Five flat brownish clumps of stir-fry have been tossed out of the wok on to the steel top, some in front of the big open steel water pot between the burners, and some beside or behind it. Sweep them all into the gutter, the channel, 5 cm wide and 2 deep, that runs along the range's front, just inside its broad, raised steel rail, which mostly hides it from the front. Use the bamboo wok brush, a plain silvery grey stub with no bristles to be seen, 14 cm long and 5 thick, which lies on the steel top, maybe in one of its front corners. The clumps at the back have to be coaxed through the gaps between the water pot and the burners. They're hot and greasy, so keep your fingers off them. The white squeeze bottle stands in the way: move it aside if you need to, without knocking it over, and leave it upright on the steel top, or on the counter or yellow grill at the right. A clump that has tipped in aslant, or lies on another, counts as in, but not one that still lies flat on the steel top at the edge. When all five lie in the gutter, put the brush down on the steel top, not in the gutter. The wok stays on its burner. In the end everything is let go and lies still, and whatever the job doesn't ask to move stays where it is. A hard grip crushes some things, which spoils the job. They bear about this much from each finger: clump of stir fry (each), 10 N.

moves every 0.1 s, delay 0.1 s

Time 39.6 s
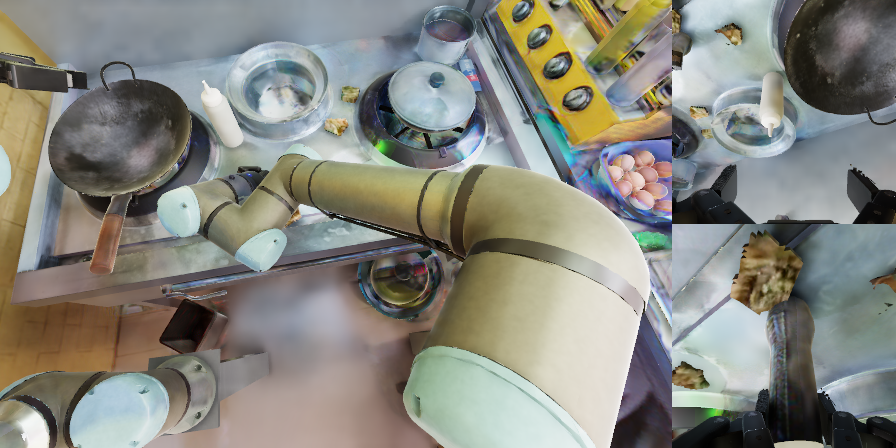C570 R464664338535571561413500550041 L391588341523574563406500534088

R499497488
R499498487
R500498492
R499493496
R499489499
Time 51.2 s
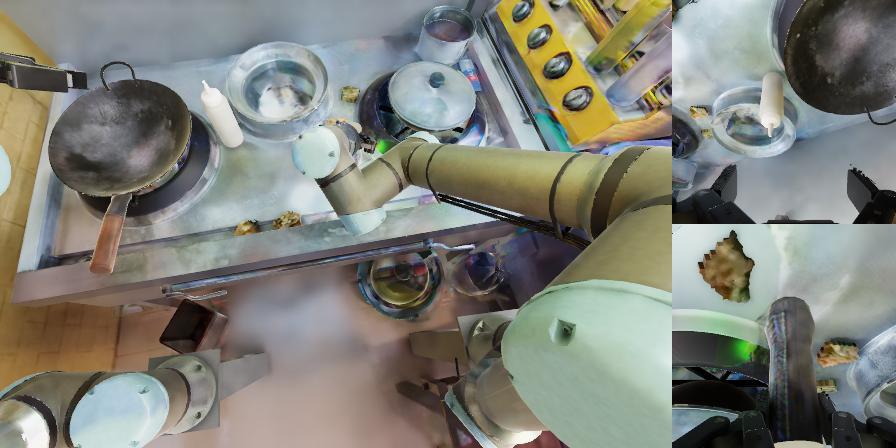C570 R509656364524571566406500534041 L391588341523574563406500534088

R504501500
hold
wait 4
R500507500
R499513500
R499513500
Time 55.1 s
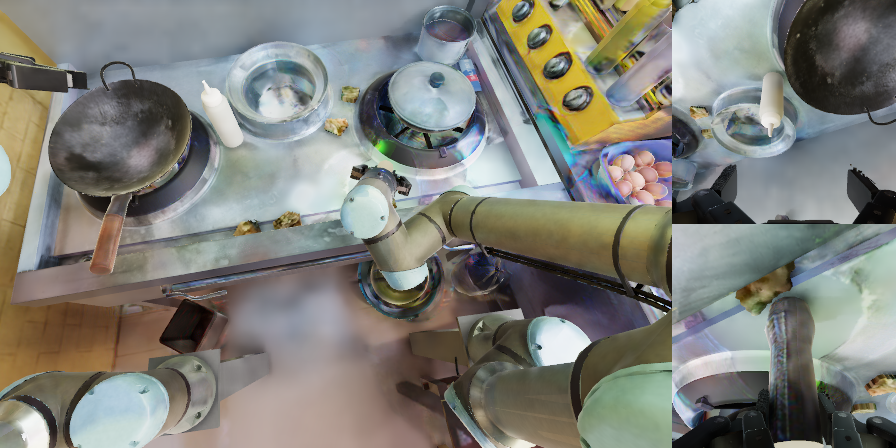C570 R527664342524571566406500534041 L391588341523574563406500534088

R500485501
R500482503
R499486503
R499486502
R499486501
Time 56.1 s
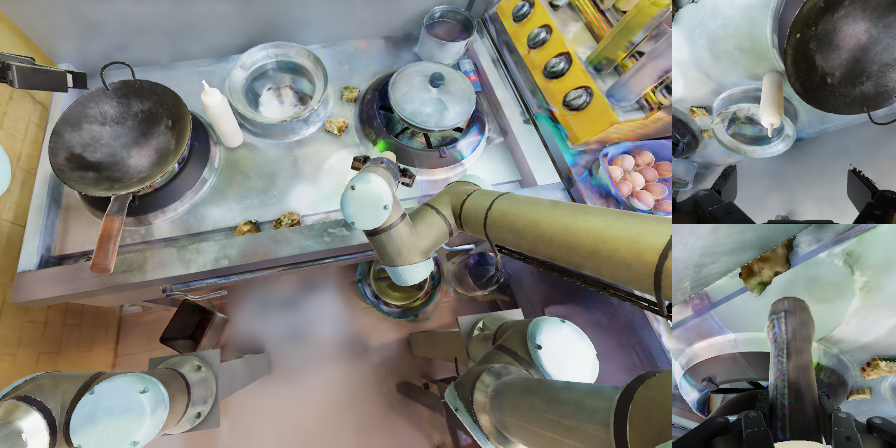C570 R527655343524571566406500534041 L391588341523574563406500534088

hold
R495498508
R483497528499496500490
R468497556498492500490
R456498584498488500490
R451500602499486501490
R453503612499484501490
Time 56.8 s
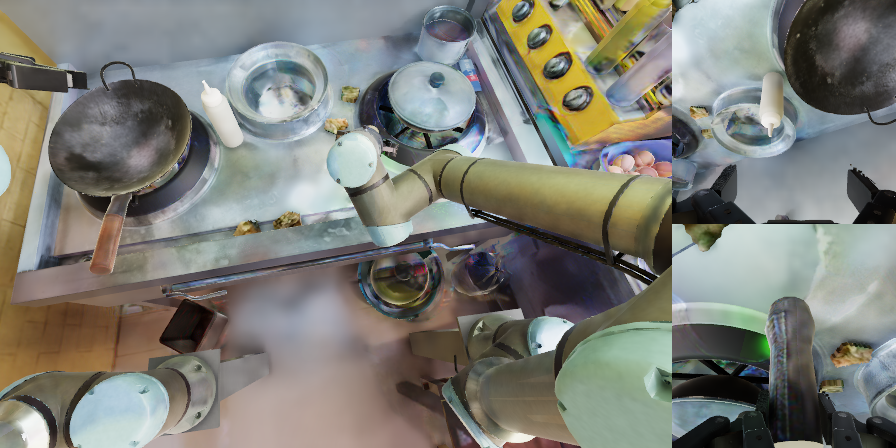C570 R515653365517572567403500524041 L391588341523574563406500534088

R460506611500484500490
R469508602502485499490
R479509581503488499490
R489507553502492499490
R496505523500496500490
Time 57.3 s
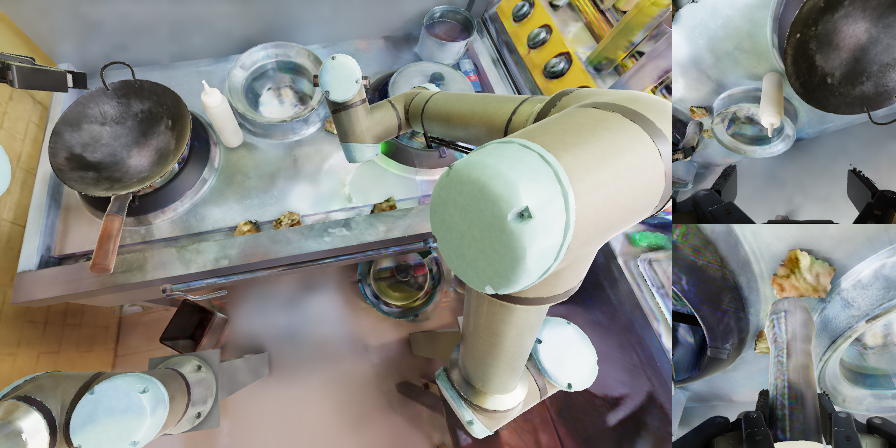C570 R499655409501571571400500502041 L391588341523574563406500534088

R499502506
R500502500
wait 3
R498505503
R495510506
R495509507
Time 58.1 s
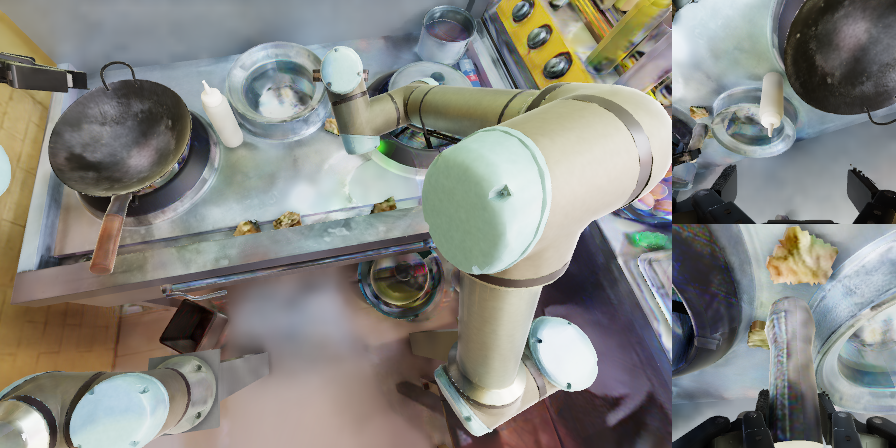C570 R498657413499571570400500499041 L391588341523574563406500534088

R497510504
R498512502
R498512501
R497511497
R495510493
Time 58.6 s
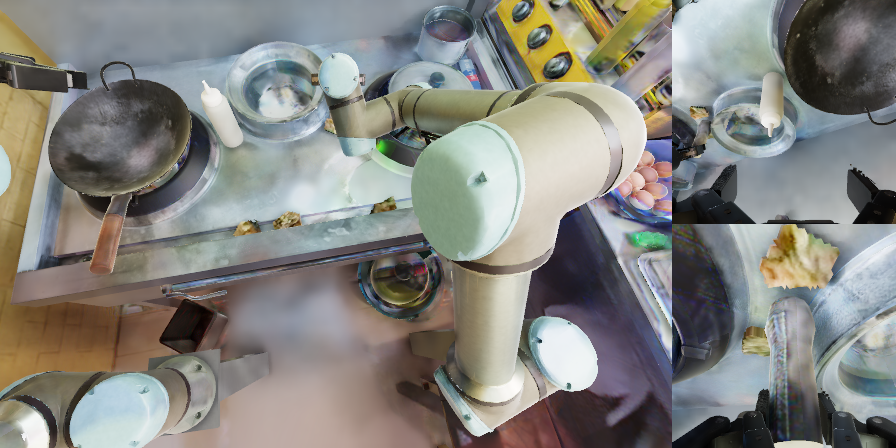C570 R497661414499571571400500500041 L391588341523574563406500534088

R494509488
R493505486
R495501489
R496498489
R498498487
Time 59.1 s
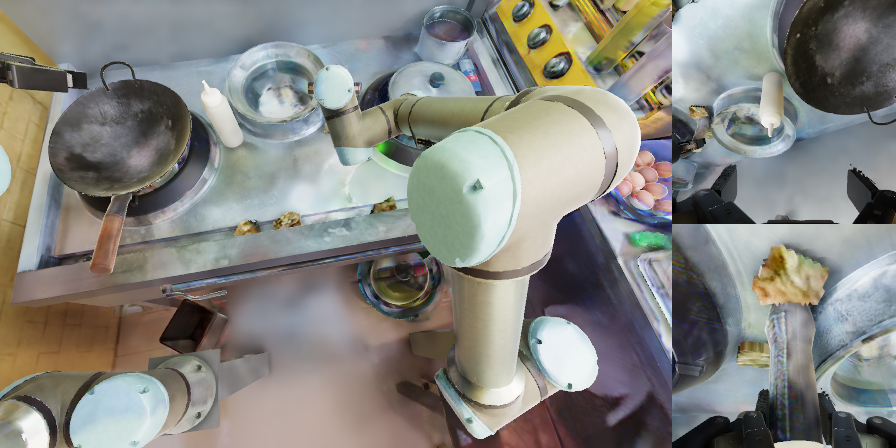C570 R495664410500571570400500500041 L391588341523574563406500534088

R498498487
R498498487
R498498487
R498498488
R498498488
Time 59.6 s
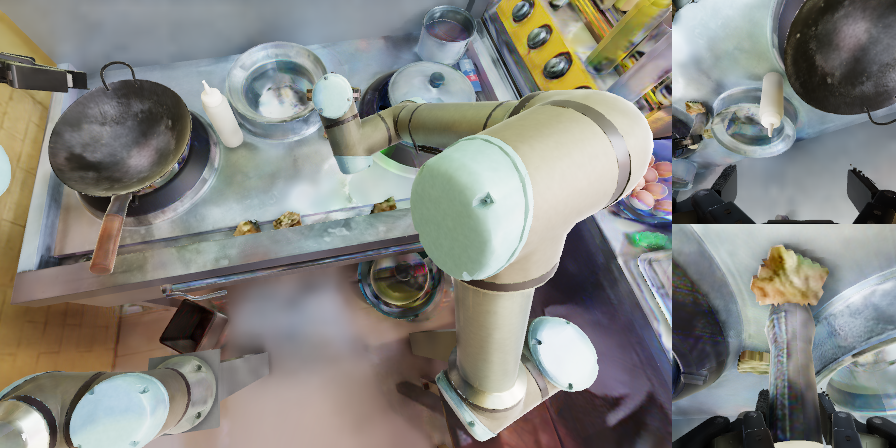C570 R494664404500571570400500499041 L391588341523574563406500534088

R498498486
R499498488
R499498488
R500499487
R500499487
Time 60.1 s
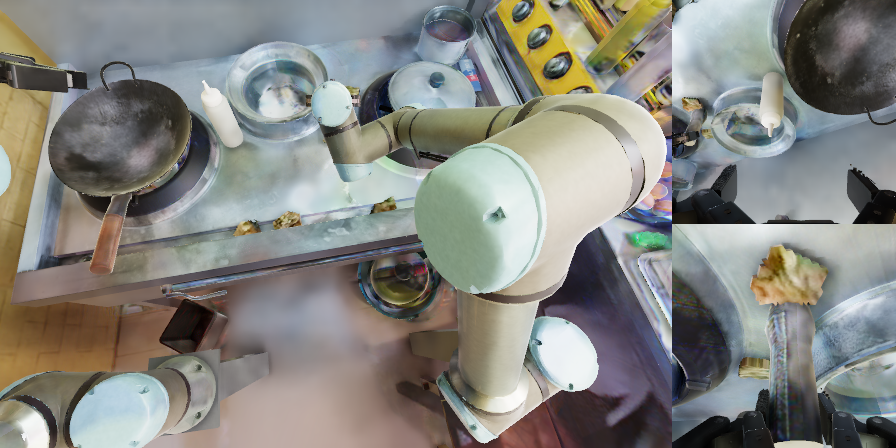C570 R494664399500571570400500499041 L391588341523574563406500534088

R500498488
R500498487
R500498488
R501498488
R501498487
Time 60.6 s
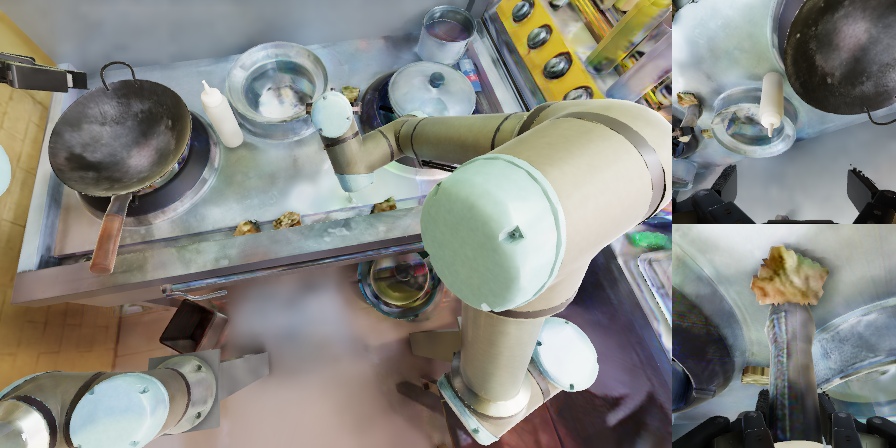C570 R494664394500571570400500500041 L391588341523574563406500534088

R501498488
R501498488
R502499489
R501499487
R501498489
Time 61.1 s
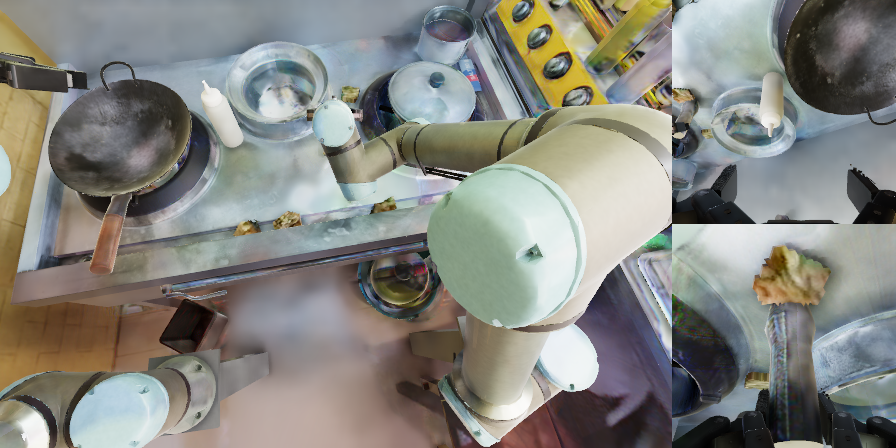C570 R495664389500571570400500500041 L391588341523574563406500534088

R501498490
R501498490
R501499491
R500498492
R501498493
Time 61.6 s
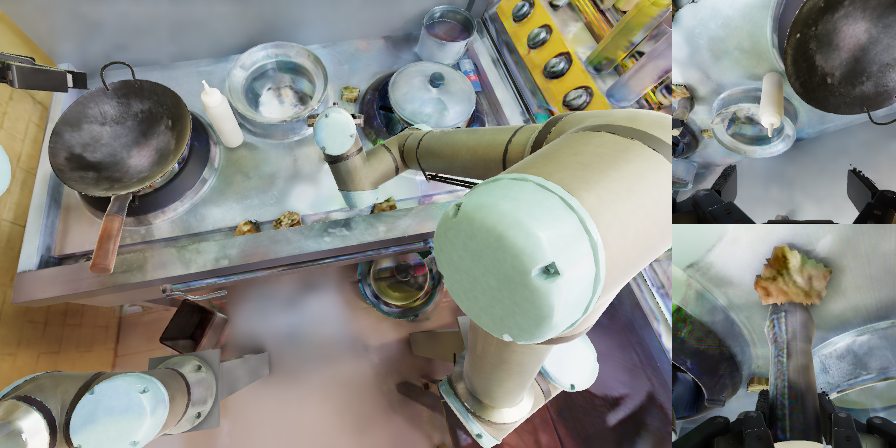C570 R496664384500571570400500500041 L391588341523574563406500534088

R500498493
R500499493
R500499494
R500499495
R500498496
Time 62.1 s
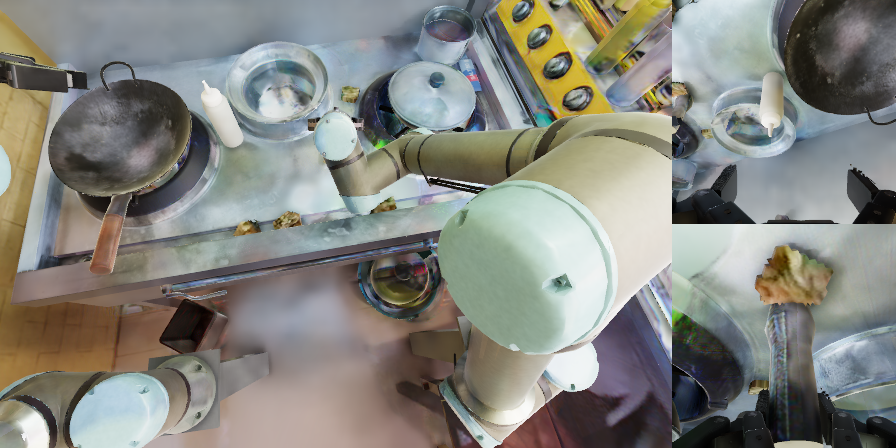C570 R496664382500571570400500500041 L391588341523574563406500534088

R500498496
R500498496
R500499496
R500499496
R500499497
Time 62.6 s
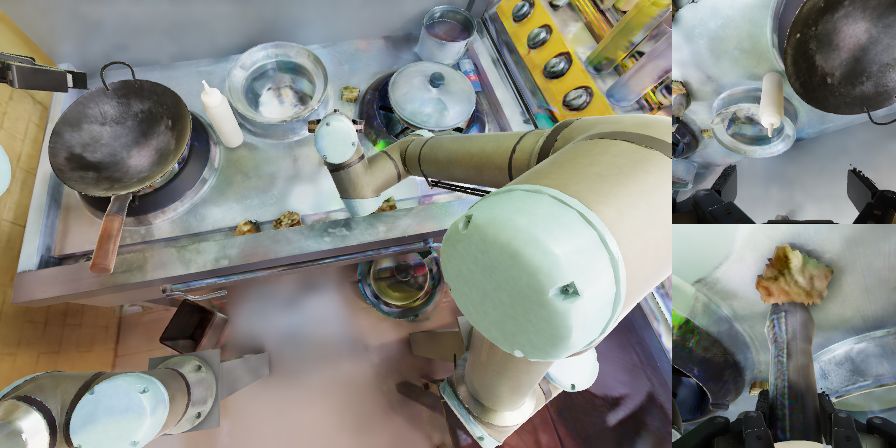C570 R496664380500571570400500500041 L391588341523574563406500534088

R500498497
R500498497
R500499496
R500499496
R499499496
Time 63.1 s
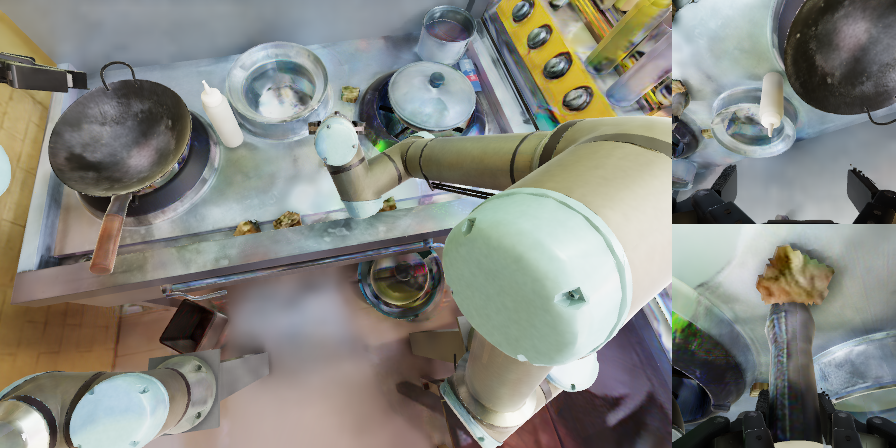C570 R496664379500571570400500500041 L391588341523574563406500534088

R500498497
R500499497
R500498497
R500499498
R499498499
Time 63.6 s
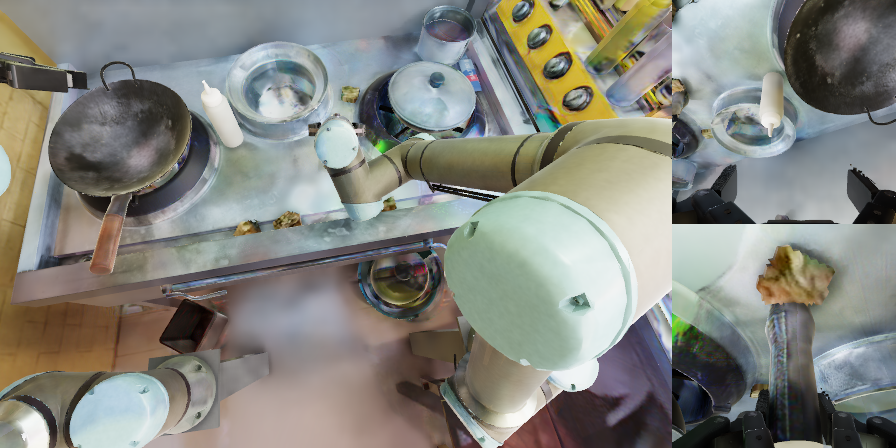C570 R496664378500571570400500499041 L391588341523574563406500534088

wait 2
R494499500
R489499500
R491499494
R497502488
R502502487
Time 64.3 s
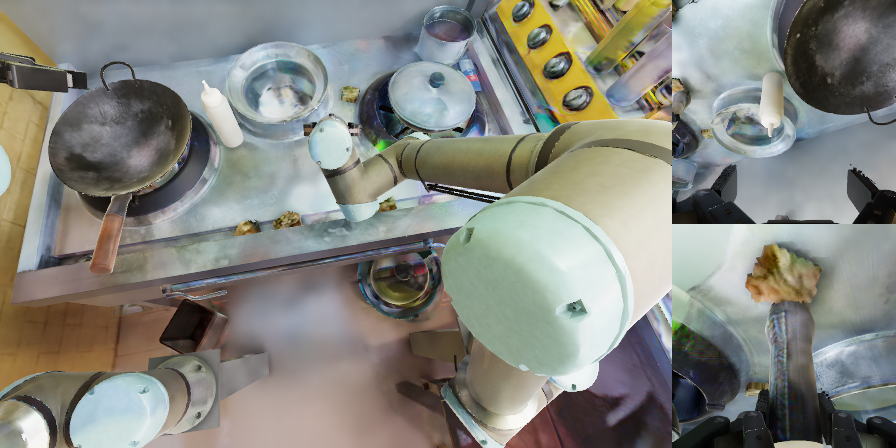C570 R494663377499571571400500500041 L391588341523574563406500534088

R502500487
R503499486
R502499488
R501499488
R502499487
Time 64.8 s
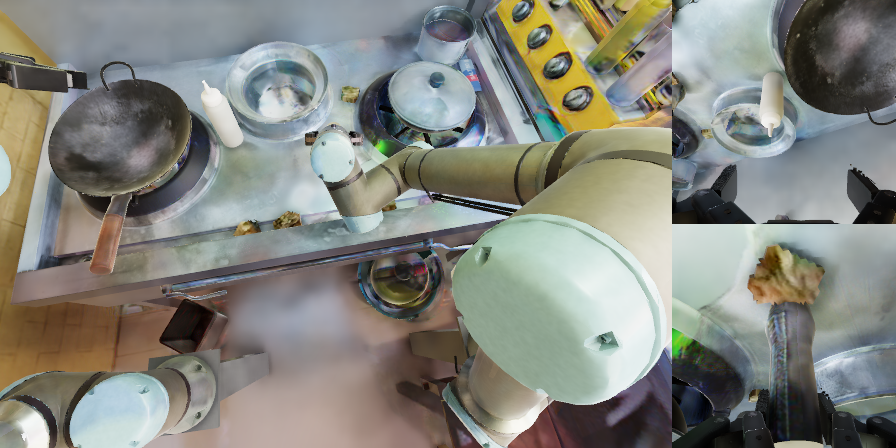C570 R495664371500571570400500500041 L391588341523574563406500534088

R502499487
R502499488
R501500487
R501500487
R501500487
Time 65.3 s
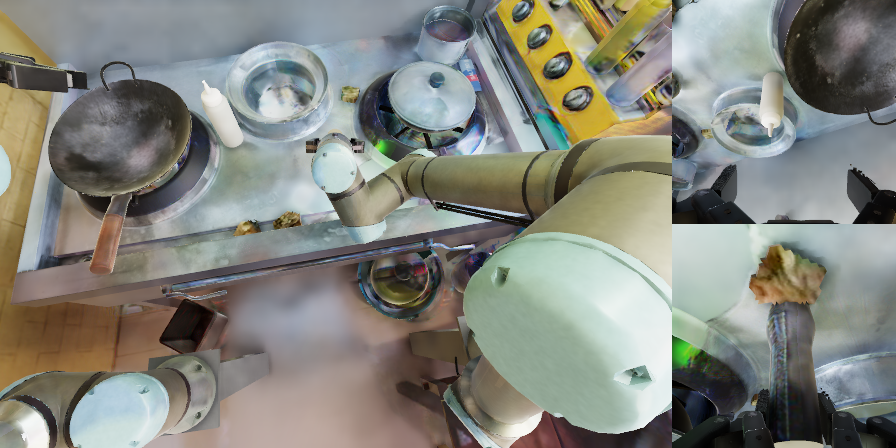C570 R495664365500571570400500500041 L391588341523574563406500534088

R502499486
R502499488
R502499488
R501500487
R501500487
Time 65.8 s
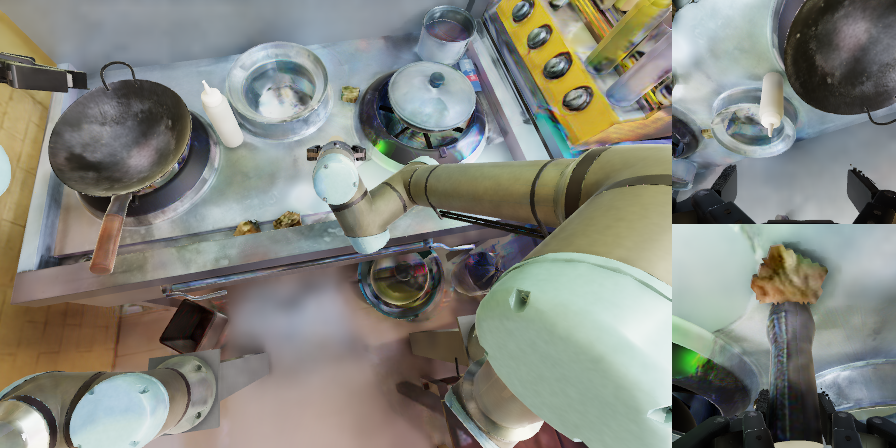C570 R496664360500571570400500500041 L391588341523574563406500534088

R502500488
R503500487
R502499487
R502499487
R503499487
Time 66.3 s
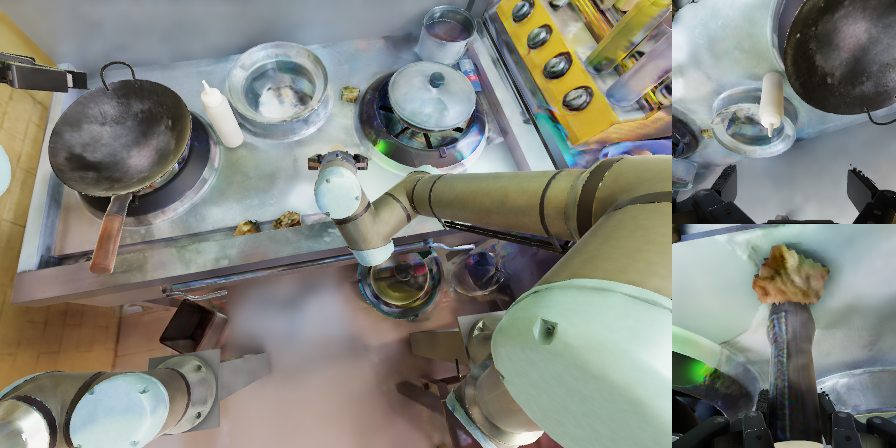C570 R497663354499571571400500500041 L391588341523574563406500534088

R503501488
R503500488
R504500487
R504499488
R504499488
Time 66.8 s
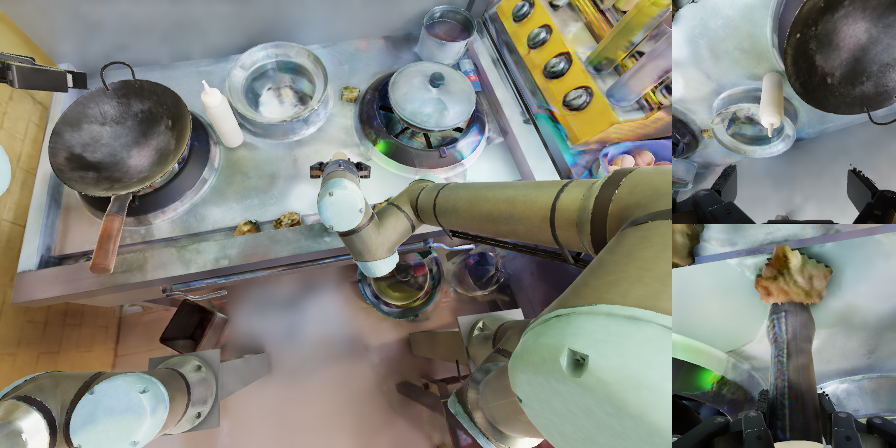C570 R499664349500571570400500500041 L391588341523574563406500534088

R505500487
R505500488
R505500489
R506499488
R506500489
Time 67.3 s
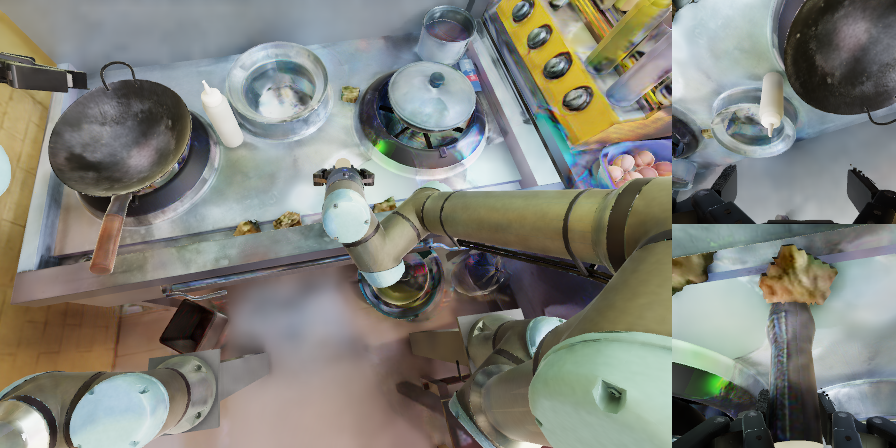C570 R501664344500571570400500500041 L391588341523574563406500534088

R506499490
R505500491
R506499488
R503500493
R502495497
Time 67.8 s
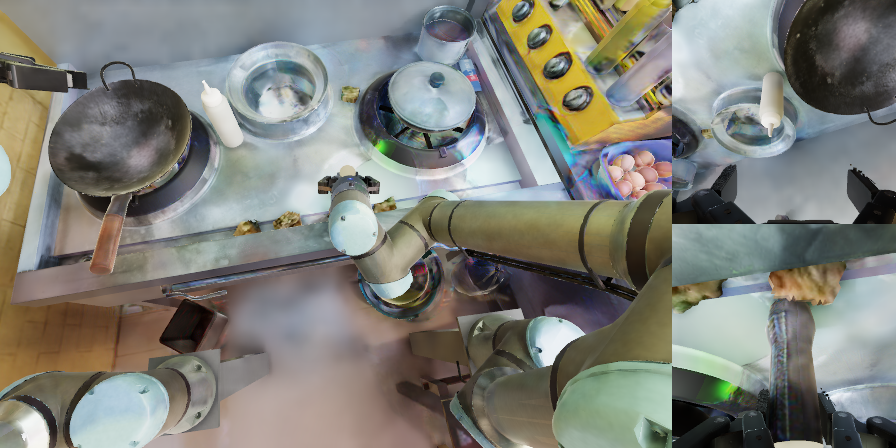C570 R503663339500571570400500500041 L391588341523574563406500534088

R501491501
R501486502
R500484503
R500487502
R500487502
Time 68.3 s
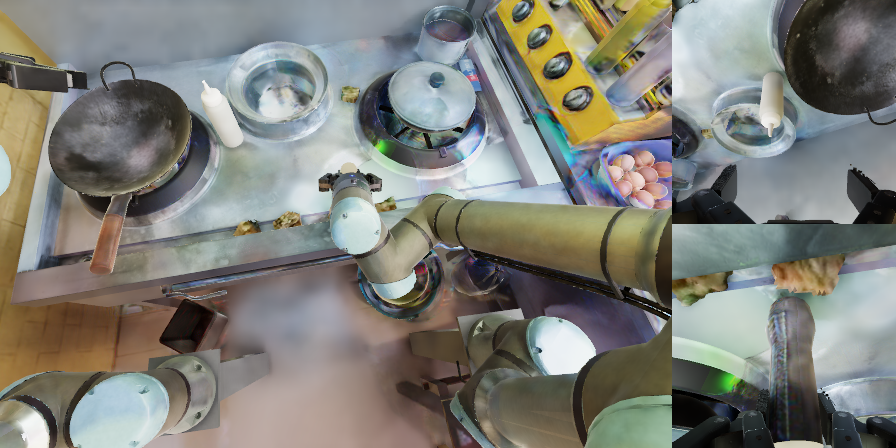C570 R504659339500571571400500500041 L391588341523574563406500534088

R500486502
R499487502
R499493501
hold
hold
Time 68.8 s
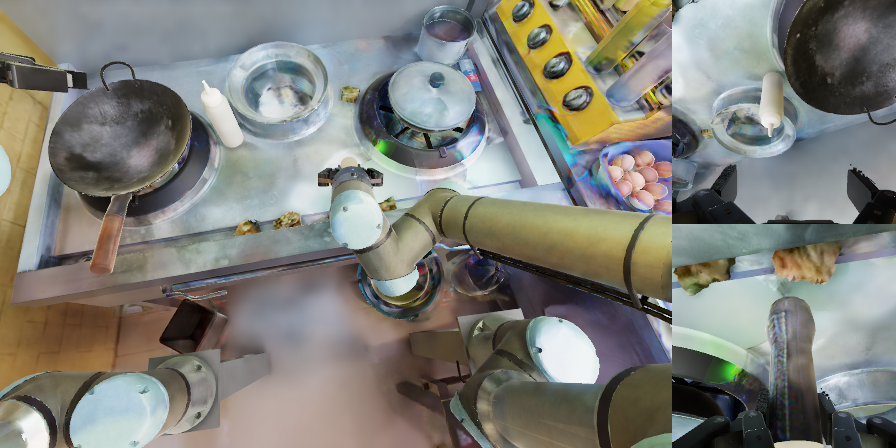C570 R504655339500571571400500500041 L391588341523574563406500534088

hold
R498499506
R495498520500501500490
R491496542500503499490
R488496564500504499490
R488496584500504500490
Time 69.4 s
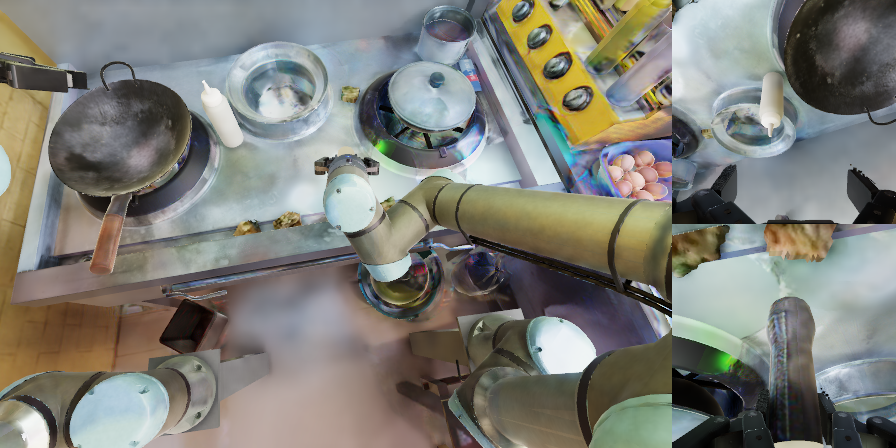C570 R501653349501571571400500502041 L391588341523574563406500534088

R491498599500504500490
R498499610499505500490
R506502616499506499490
R516505617499506500490
R524508614500505500490
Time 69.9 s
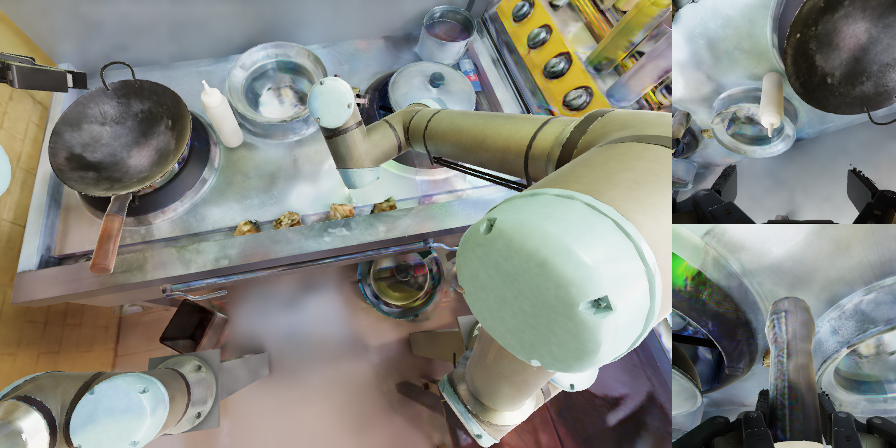C570 R500651395506571570400500509041 L391588341523574563406500534088

R531510605500505500490
R534511593500504499490
R533512576500504499490
R528511557
R518508535500502500490
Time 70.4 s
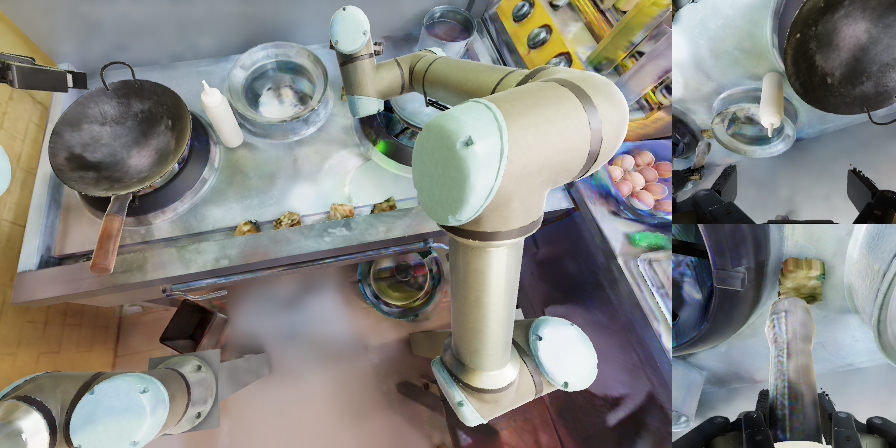C570 R513654437511570570401500516041 L391588341523574563406500534088

R509505516
R502503504
R501503500
R501503500
R501503500
R501503500
R501503500
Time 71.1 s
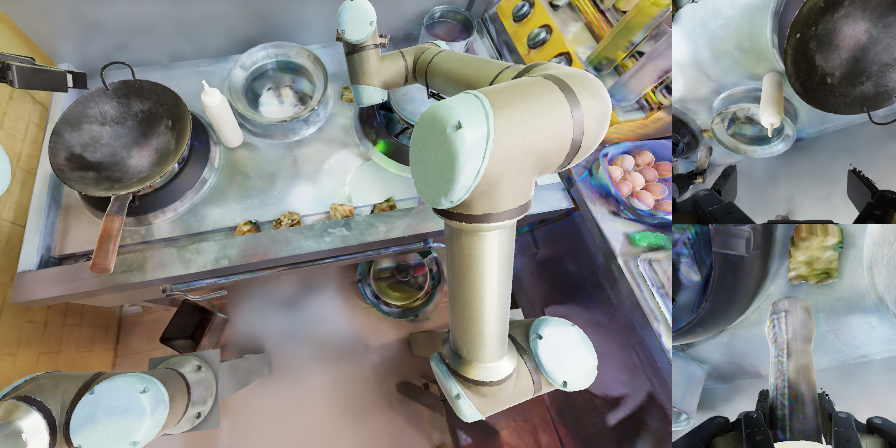C570 R516656444512570570401500517041 L391588341523574563406500534088

R500502500
hold
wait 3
R497502504
R494505508
R493505509
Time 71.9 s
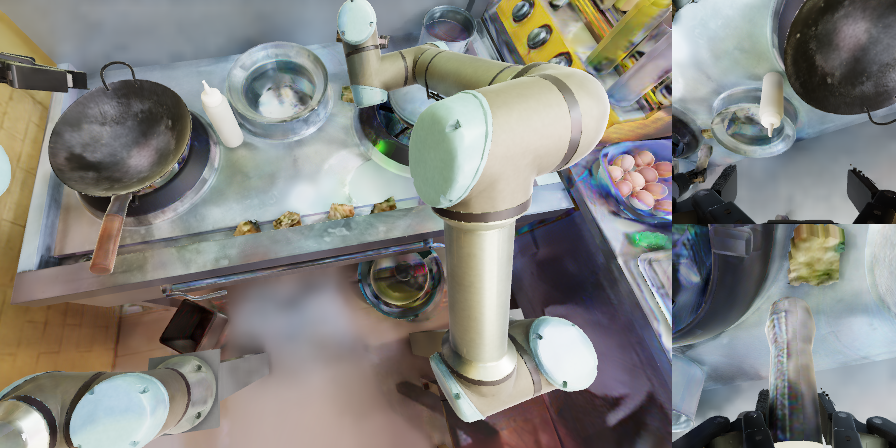C570 R516657445512570570401500517041 L391588341523574563406500534088

R493507508
R494509507
R495508506
R497509502
R498511499
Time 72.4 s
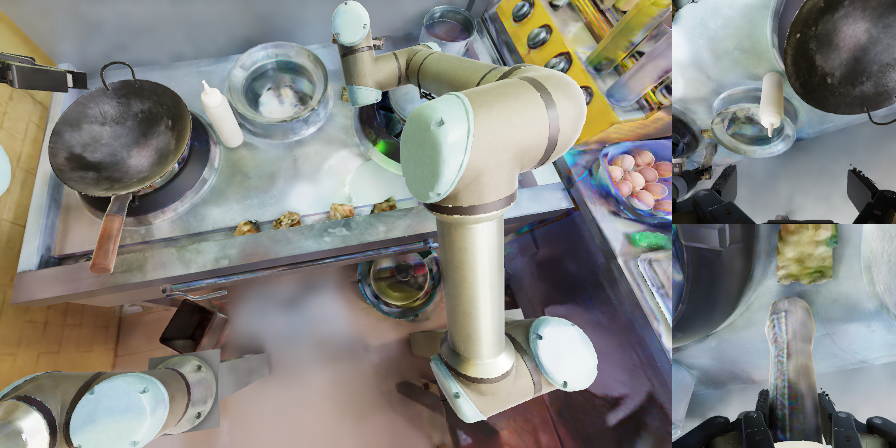C570 R514660448512570570401500517041 L391588341523574563406500534088

R498511499
R496507493
R494502489
R494500488
R494496490
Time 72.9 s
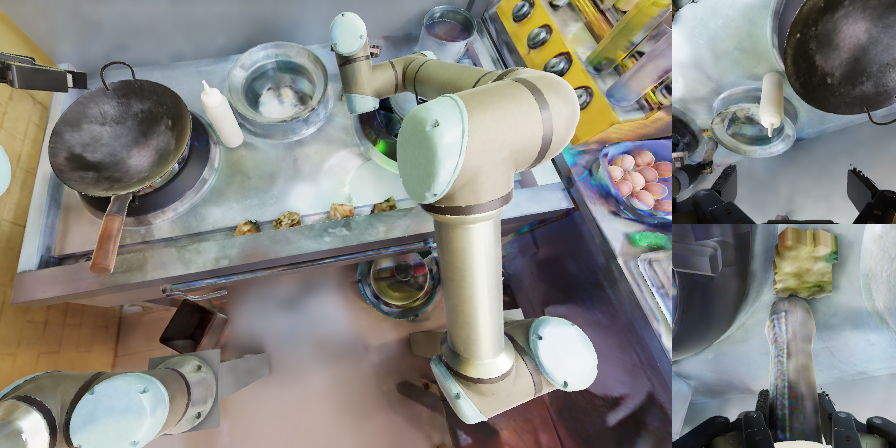C570 R512665445512571570401500517041 L391588341523574563406500534088

R494496488
R494496489
R494496488
R494496488
R494496488
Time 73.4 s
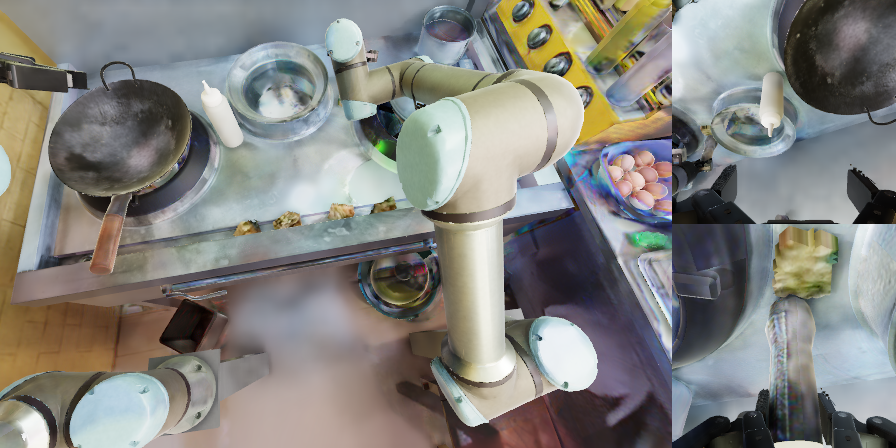C570 R510665440512571570401500517041 L391588341523574563406500534088

R494495489
R494496488
R495496489
R495496488
R495496487
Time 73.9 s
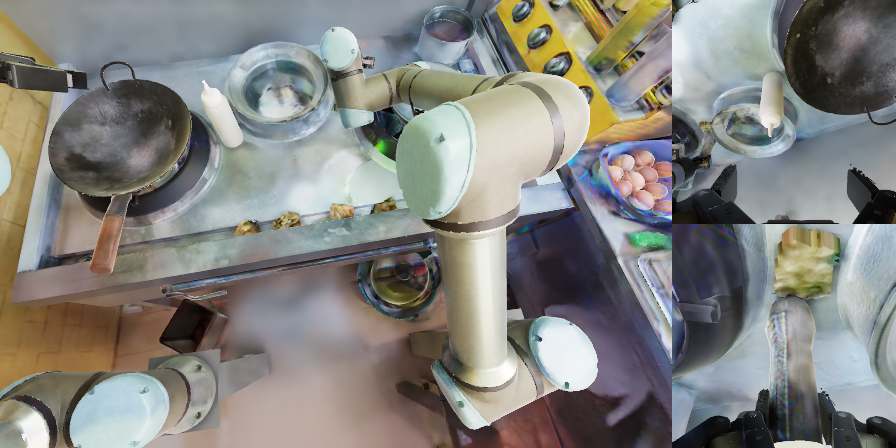C570 R508665435512571570401500517041 L391588341523574563406500534088

R495496488
R495496489
R495496488
R495496488
R496496488
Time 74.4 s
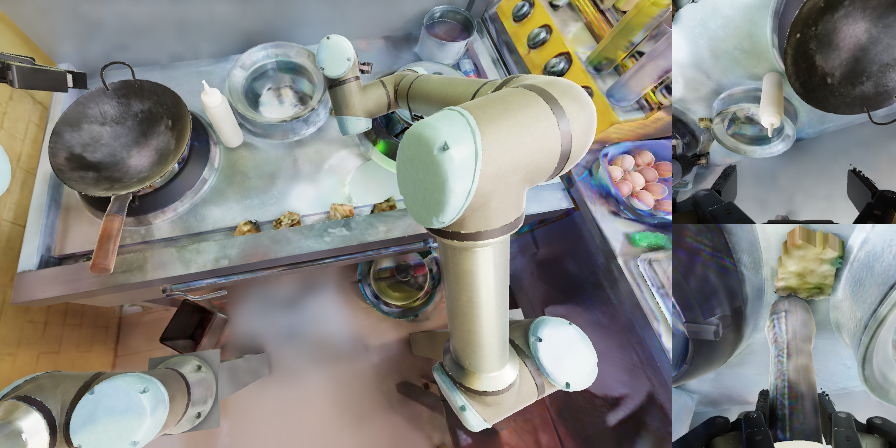C570 R506665430512571570401500517041 L391588341523574563406500534088

R496496487
R496496488
R496496488
R496497487
R497497487
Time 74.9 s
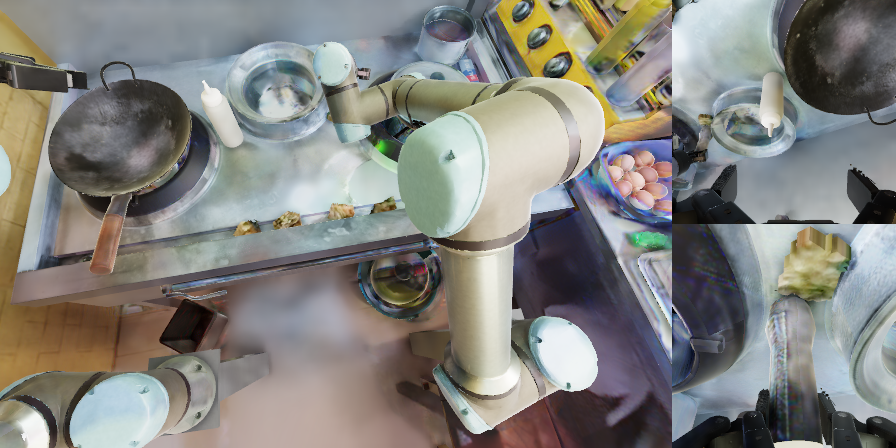C570 R504665424512571570401500517041 L391588341523574563406500534088

R497496488
R497496487
R496496488
R497496488
R496496487
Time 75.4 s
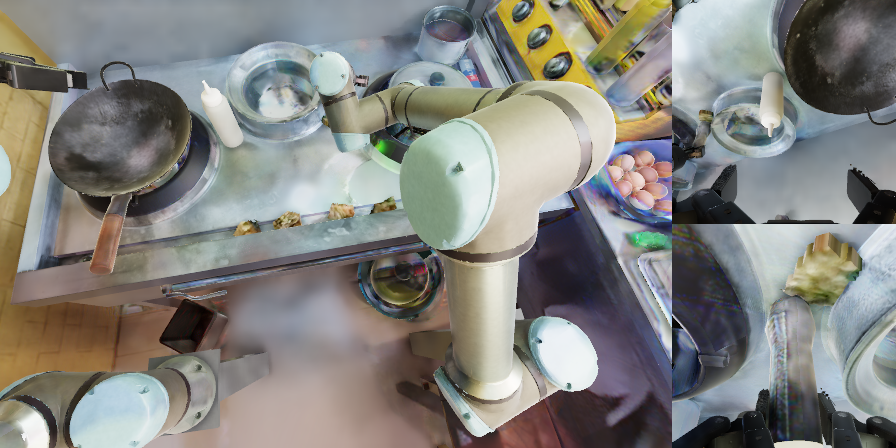C570 R503665419512571570401500517041 L391588341523574563406500534088

R497497487
R496497488
R496497487
R496496488
R496496488
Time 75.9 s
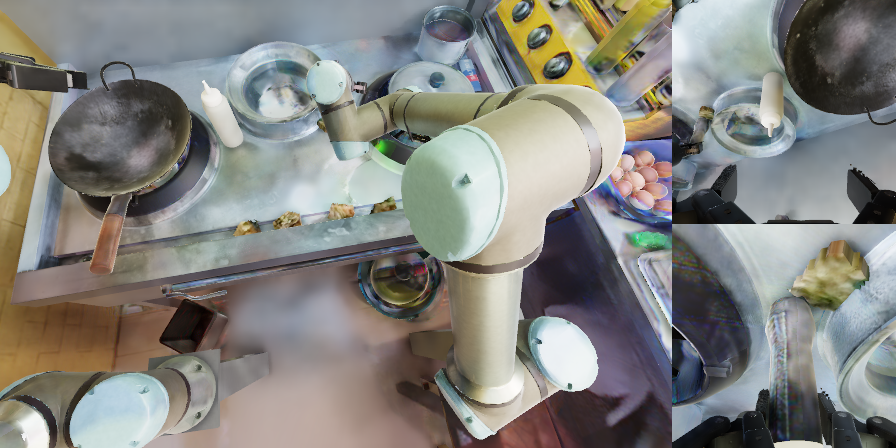C570 R501665413512571570401500517041 L391588341523574563406500534088

R496496487
R496497488
R496496488
R497497489
R496496487
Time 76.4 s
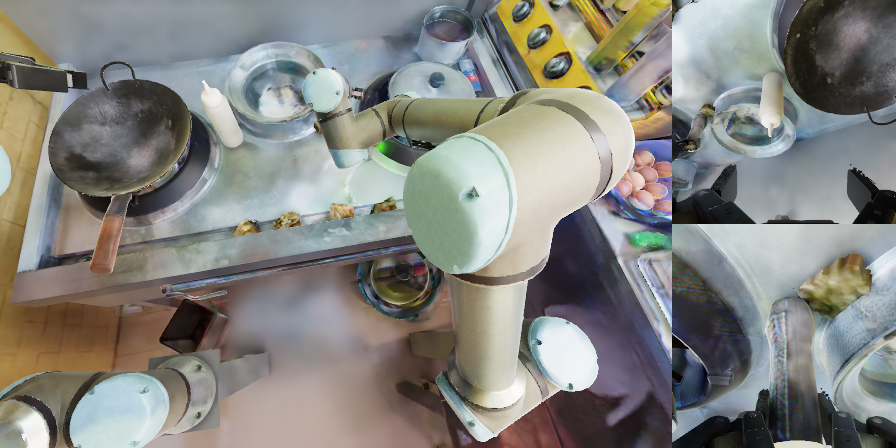C570 R500664408512571570401500517041 L391588341523574563406500534088

R497497489
R496496490
R497497490
R497497492
R497497492
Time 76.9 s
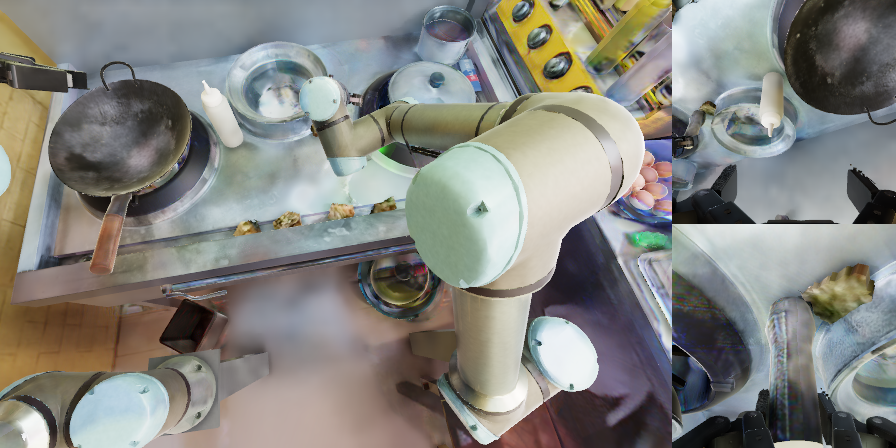C570 R499664403512571570401500517041 L391588341523574563406500534088

R497496493
R497496493
R498497494
R498497495
R498497495
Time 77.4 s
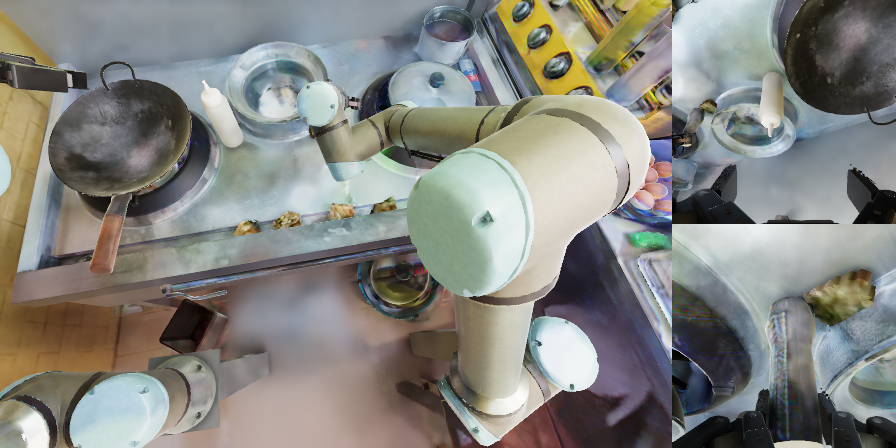C570 R498664400513571570401500517041 L391588341523574563406500534088

R498497496
R498497496
R499497496
R499497496
R499497497
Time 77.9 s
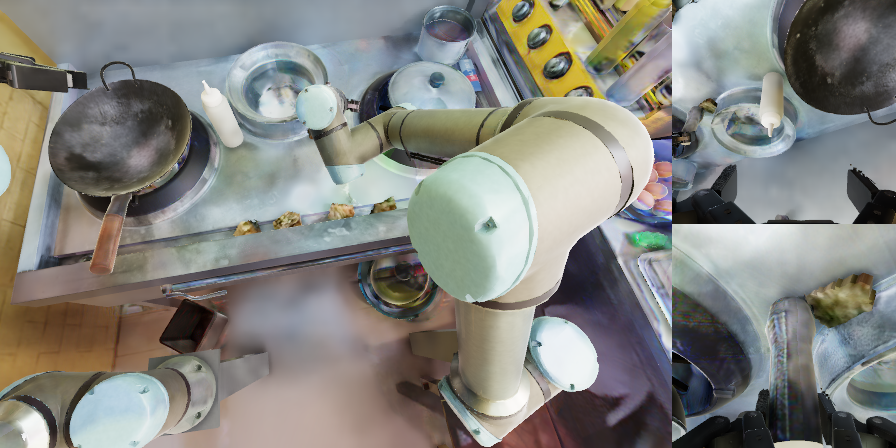C570 R497664398512571570401500517041 L391588341523574563406500534088

R498496498
R498496497
R499497497
R499498497
R499498497
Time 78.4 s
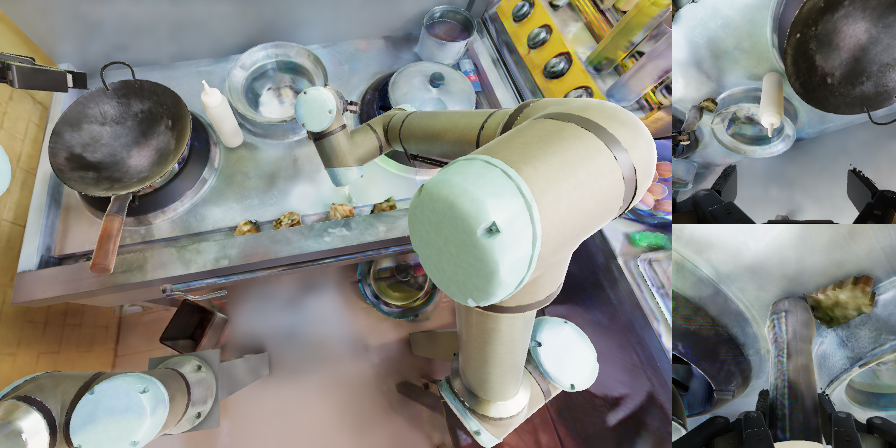C570 R497664397512570570401500517041 L391588341523574563406500534088

R498497497
R499497497
R499496497
R499497497
R499496498
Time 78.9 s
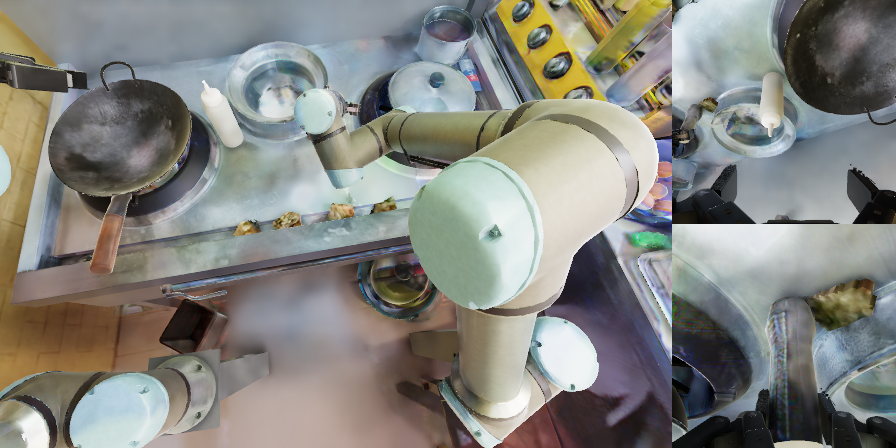C570 R497664396512571570401500517041 L391588341523574563406500534088

R499497499
R499497499
R499498500
R500498500
R500498500
R500498500
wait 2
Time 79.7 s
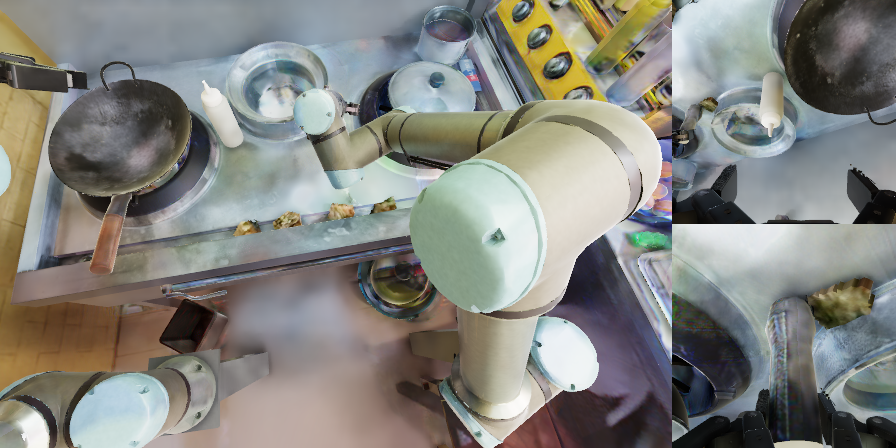C570 R496664396512570570401500517041 L391588341523574563406500534088

hold
R498500506
R497500512
R497500513
R497503512
R496503513
R496503513
R493502511
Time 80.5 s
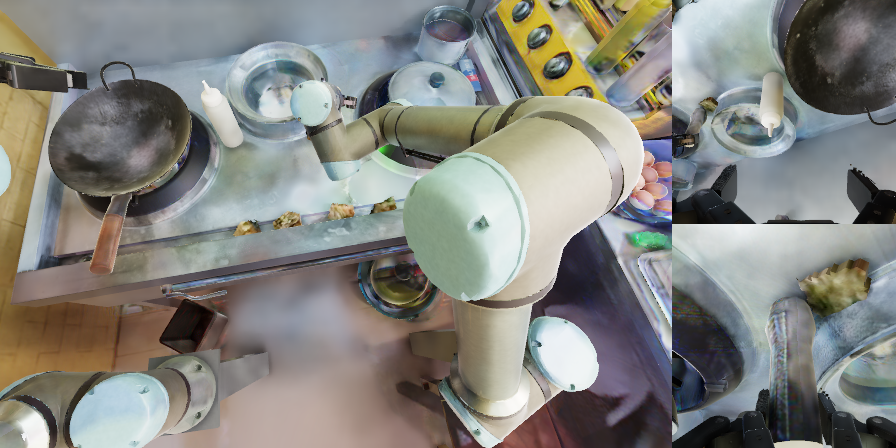C570 R495663401512570570401500517041 L391588341523574563406500534088

R490502509
R491502507
R491503499
R490503492
R490503492
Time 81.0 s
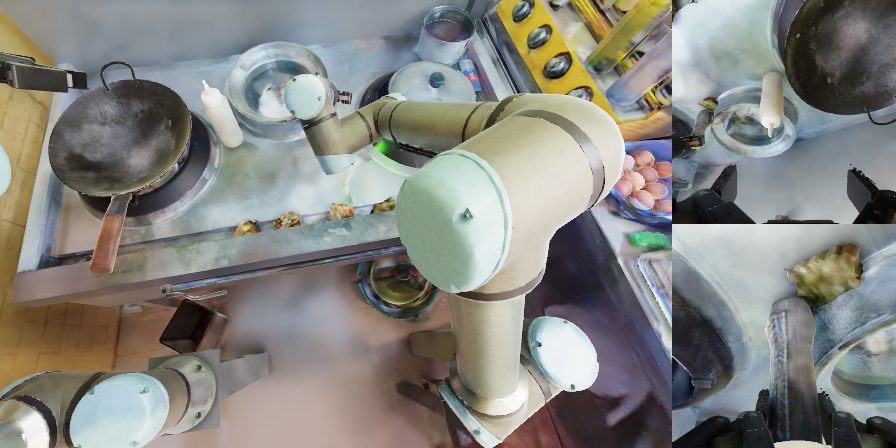C570 R491663403512570570401500517041 L391588341523574563406500534088

R491503491
R491502490
R491502490
R492502489
R491501489
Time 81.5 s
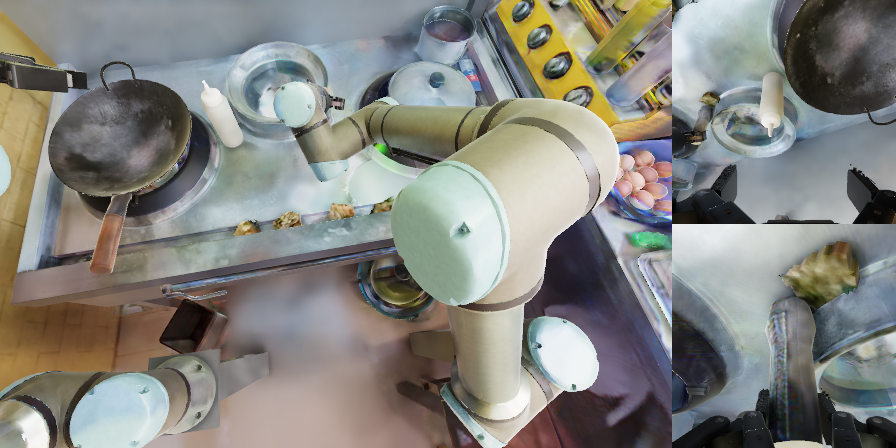C570 R487663399512570570401500517041 L391588341523574563406500534088

R491501489
R491501490
R490501490
R491501491
R490501491
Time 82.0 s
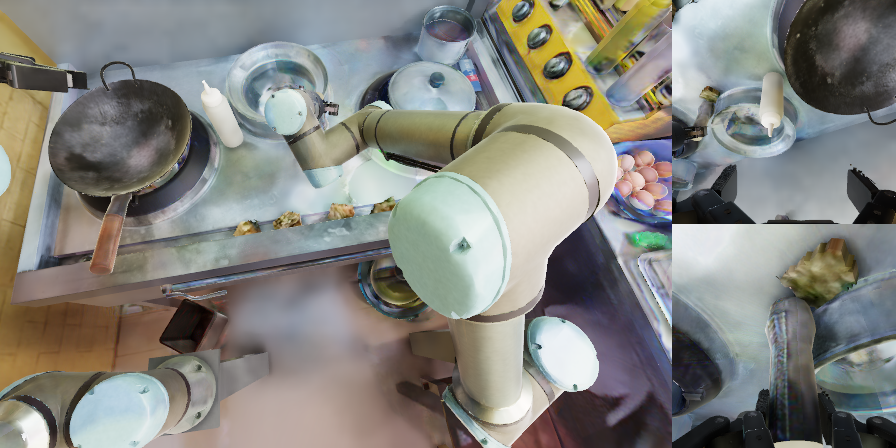C570 R483663395512570570402500517041 L391588341523574563406500534088

R488501491
R488501491
R489501492
R489502492
R489502493
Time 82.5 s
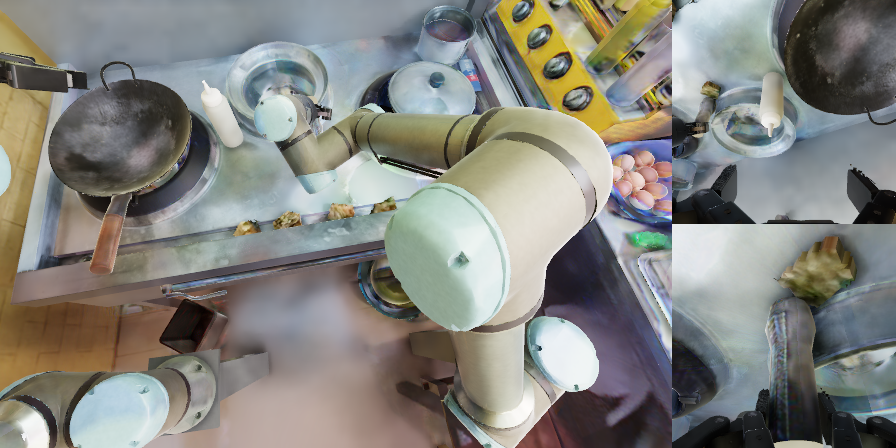C570 R479663391512570570401500517041 L391588341523574563406500534088

R489503493
R488503493
R488503493
R488503494
R488503495
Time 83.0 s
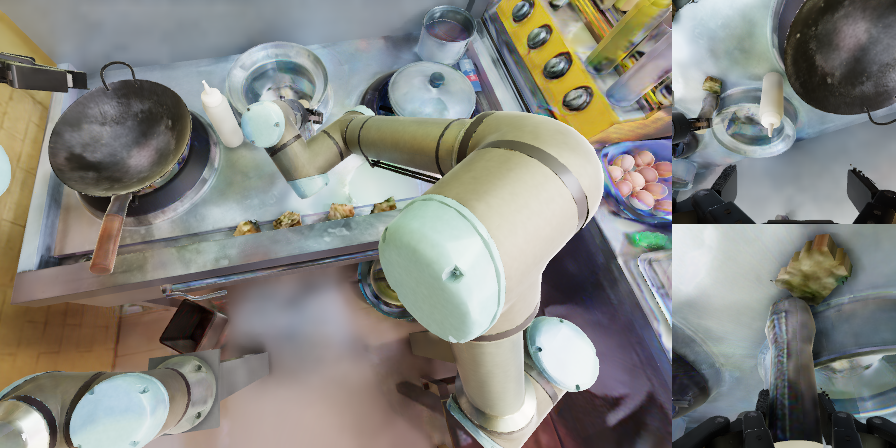C570 R474663388512570570401500517041 L391588341523574563406500534088

R488503494
R489503495
R490503495
R489503496
R491503496
